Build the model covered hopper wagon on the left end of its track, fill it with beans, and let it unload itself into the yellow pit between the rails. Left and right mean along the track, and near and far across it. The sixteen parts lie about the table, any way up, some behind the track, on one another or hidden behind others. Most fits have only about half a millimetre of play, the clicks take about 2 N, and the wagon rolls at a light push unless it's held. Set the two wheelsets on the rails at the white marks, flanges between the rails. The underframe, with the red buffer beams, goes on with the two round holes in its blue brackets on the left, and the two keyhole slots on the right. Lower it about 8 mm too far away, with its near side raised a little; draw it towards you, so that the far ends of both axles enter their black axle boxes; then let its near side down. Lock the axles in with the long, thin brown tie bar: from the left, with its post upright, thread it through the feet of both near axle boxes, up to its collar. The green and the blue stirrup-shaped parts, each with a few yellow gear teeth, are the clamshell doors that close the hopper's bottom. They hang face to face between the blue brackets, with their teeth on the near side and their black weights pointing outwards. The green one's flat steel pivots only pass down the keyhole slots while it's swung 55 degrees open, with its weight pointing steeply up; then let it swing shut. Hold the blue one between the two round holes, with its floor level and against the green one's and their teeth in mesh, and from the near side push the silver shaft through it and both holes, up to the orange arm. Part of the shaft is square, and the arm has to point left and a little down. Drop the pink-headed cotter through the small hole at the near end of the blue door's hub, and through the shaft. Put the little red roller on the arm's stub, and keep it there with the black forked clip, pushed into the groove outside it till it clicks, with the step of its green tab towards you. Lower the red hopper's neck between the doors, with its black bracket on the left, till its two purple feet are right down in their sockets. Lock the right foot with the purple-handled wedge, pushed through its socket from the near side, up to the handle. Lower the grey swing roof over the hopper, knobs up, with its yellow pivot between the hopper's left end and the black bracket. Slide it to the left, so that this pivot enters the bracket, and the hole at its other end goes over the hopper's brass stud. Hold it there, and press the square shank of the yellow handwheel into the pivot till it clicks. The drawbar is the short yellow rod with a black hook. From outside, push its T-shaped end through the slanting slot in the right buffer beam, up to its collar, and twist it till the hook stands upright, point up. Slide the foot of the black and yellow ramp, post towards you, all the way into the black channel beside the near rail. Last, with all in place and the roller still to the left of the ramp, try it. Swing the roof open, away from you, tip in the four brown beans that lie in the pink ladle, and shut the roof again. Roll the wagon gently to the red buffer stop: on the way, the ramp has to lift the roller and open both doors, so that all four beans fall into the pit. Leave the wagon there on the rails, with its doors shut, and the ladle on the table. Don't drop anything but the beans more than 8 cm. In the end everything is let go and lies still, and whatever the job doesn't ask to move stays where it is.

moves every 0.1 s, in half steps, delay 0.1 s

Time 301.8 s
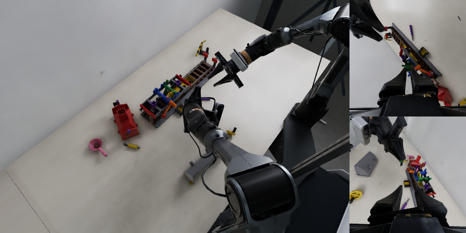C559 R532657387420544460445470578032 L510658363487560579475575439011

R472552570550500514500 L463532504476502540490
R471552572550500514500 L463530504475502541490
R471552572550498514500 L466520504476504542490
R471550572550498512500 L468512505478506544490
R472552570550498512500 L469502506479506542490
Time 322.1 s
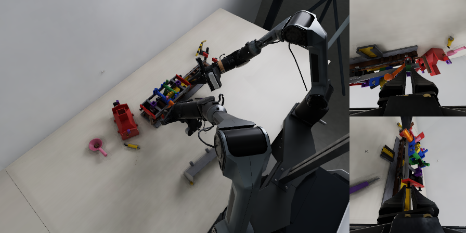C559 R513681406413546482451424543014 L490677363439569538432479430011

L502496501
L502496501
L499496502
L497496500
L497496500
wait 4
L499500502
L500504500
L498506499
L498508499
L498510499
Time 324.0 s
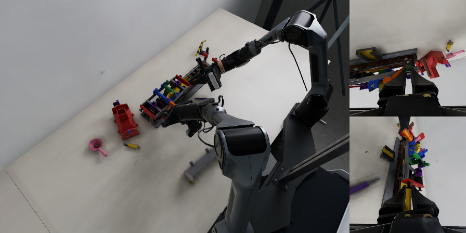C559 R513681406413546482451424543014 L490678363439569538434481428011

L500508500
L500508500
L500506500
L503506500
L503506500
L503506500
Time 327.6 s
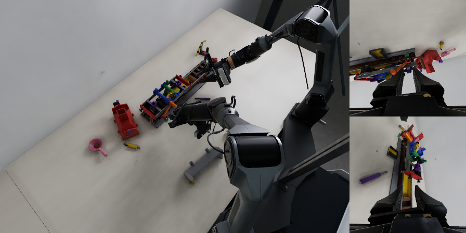C559 R523677409413547483451425545031 L497671358438569537433479429023

R499490494
R500494497
hold
hold
hold
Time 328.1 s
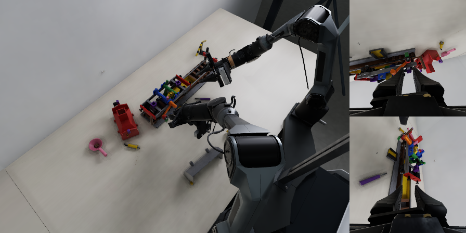C559 R523676408413546482451424544031 L497671358438569537433479429023

hold
L488492498508488493533
L478482495515474484533
L471476498520464478519
L466472498524458476500
L464474500524458476500
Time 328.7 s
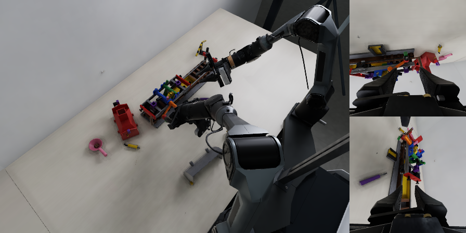C559 R523676408413546482451424544031 L494669357440573534443490419056

L464478500523458478500
L467480499523458478500
L467480499524458476500
L467484499524458476500
L467484499524458476500
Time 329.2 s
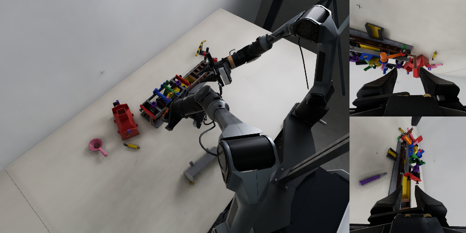C559 R523676408413546482451424544031 L488665357443577528467510406056

L467484499524458476500
L466486501524458476500
L466488501523458478500
L466490501523458478500
L466494501523458478500
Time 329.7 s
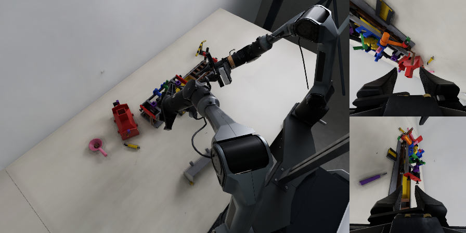C559 R523676408413546482451424544031 L483662356447581525497527404056

L466498501524458476500
L468500502523458475500
L468500502523458475500
L468500502522458476500
L466500501523458478500
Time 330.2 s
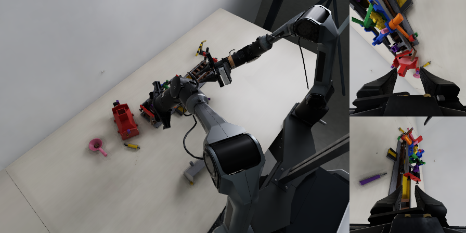C559 R523676408413546482451424544031 L478660356453585523525537411056

L466500504524458476500
L466500504524458476500
L465500503523458475500
L465502503523458475500
L465502503524456476500
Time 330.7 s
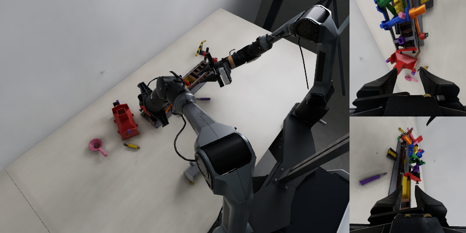C559 R523676408413546482451424544031 L472659355461589523556543429056

L466504504524456476500
L466504504524456476500
L466504504524458476500
L463504504524458476500
L462502506526458477500
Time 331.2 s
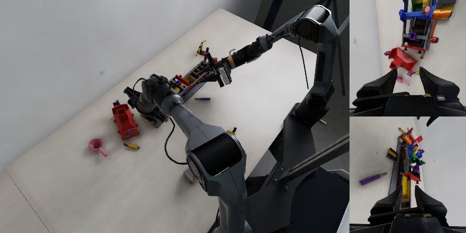C559 R523676408413546482451424544031 L467660355468591527579541455056

L462502506526458477500
L462504506526458477500
L461504507526458477500
L460504509526456477500
L458502510527456478500
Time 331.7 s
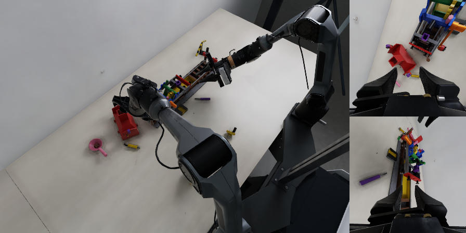C559 R523676408413546482451424544031 L462660354475592531594531484056

L457502509527456478500
L457504509526456480500
L455504508526456480500
L458506508526458480500
L460506509524462483500
